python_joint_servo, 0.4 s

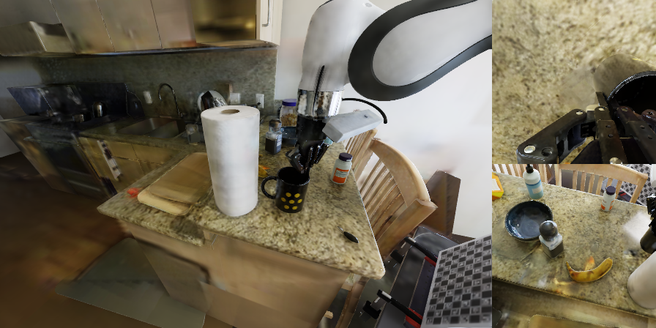R joints 22 -6 2 -124 0 119 32, 472 212 113, 0 0 -100, 15 99 0, 7. Camera 280 559 378, 67 -52 -53, -63 -78 -2
arm.servo_j([0.387, -0.101, 0.032, -2.166, 0.000, 2.072, 0.559])
arm.gripper.move(0.007)

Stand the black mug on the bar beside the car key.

arm.servo_j([0.387, -0.119, 0.035, -2.156, 0.003, 2.043, 0.561])
arm.gripper.move(0.000)
